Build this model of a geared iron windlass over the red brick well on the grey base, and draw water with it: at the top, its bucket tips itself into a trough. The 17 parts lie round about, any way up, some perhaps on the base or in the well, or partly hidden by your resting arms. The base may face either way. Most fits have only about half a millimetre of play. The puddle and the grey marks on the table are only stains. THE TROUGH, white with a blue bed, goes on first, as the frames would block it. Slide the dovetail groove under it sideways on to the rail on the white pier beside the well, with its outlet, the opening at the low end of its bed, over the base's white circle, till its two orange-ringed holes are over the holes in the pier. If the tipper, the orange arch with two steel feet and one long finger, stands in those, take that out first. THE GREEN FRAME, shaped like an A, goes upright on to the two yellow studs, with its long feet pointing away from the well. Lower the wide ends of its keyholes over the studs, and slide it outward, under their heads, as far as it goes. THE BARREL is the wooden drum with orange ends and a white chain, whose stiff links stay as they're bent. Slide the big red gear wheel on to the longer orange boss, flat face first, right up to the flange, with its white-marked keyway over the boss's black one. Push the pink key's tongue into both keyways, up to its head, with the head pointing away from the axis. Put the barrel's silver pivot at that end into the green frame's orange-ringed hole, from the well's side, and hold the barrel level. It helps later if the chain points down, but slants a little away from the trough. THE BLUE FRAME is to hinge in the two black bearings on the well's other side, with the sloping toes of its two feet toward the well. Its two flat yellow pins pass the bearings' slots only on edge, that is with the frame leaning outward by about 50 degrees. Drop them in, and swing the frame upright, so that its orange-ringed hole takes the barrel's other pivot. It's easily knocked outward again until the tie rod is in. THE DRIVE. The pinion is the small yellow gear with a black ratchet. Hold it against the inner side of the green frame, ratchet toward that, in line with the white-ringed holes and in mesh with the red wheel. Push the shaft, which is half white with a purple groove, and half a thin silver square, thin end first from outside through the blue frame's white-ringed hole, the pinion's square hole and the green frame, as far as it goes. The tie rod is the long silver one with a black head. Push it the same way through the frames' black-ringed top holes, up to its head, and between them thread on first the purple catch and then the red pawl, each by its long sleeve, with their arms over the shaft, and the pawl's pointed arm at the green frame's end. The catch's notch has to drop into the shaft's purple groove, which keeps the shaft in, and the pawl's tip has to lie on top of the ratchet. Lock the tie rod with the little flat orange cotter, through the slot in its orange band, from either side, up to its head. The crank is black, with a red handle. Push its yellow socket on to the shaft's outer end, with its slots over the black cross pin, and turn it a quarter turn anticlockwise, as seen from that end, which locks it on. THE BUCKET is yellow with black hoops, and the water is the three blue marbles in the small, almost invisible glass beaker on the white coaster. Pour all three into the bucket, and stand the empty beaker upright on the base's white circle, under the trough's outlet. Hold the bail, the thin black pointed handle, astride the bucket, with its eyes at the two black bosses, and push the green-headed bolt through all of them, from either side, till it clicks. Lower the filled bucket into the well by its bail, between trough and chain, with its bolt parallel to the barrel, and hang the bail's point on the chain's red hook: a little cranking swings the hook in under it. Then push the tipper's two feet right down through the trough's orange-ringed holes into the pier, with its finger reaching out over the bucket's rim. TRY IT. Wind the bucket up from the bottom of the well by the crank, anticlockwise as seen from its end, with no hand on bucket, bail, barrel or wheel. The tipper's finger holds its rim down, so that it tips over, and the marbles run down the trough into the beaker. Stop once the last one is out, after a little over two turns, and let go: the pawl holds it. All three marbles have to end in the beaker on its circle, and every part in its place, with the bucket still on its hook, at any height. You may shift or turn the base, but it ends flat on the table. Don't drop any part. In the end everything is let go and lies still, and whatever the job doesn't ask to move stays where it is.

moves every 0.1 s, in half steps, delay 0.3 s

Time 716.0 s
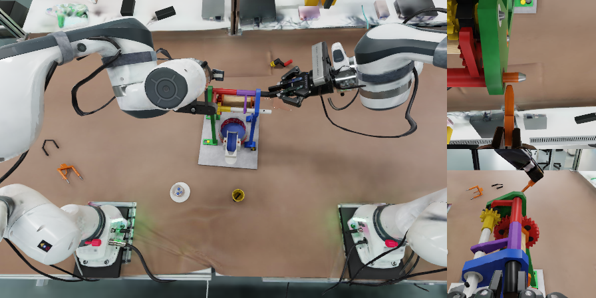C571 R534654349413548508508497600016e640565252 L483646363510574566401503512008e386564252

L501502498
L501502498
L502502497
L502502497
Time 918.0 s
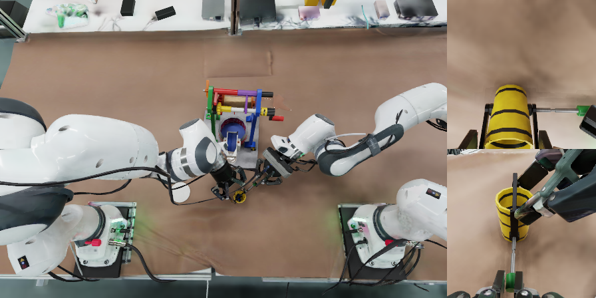C571 R527726288440563451435497576011e672641326 L510719274542576450575501566056e419578268

R496502495
R496502495
R496502495
R496502495
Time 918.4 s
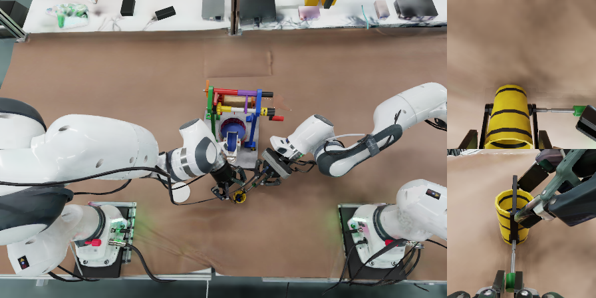C571 R527726288440563451435497576011e671640326 L510719274542576450575501566056e419578268

R496500495
R496500495
R496500495
R496502495
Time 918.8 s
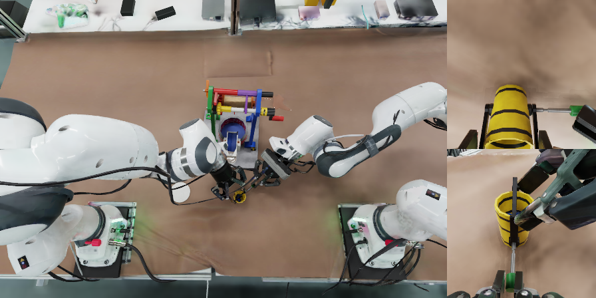C571 R526726287440563451435497576011e670640327 L510719274542576450575501566056e419578268

R496502495
R498502496
Re503508499
Re506508499
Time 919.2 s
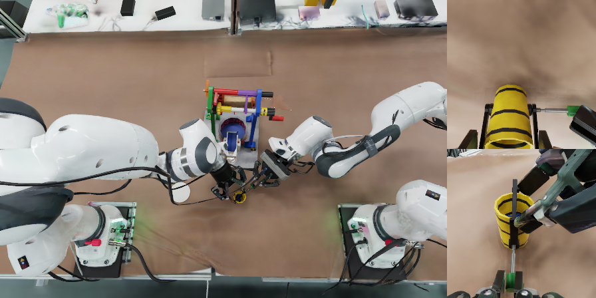C571 R525726286440563451435497576011e669640327 L510719274542576450575501566056e419578268

hold
R498500499
R498500496
R496500495
